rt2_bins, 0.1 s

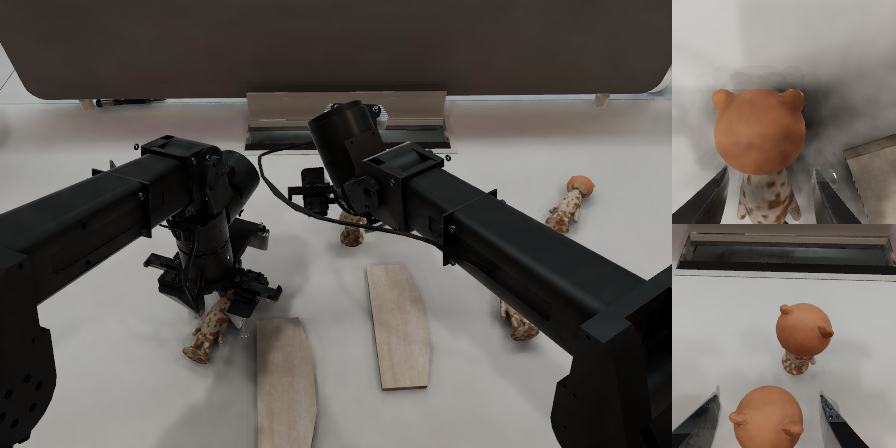R 575 -15 104, 72 5 -70, 6 -100 0, 64. L 425 161 20, -7 3 -100, -32 -95 -1, 51. Camera 71 8 603, 66 0 -75, 0 -100 0

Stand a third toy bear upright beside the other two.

0 126 128 130 128 128 128 64 128 128 128 128 128 129 229
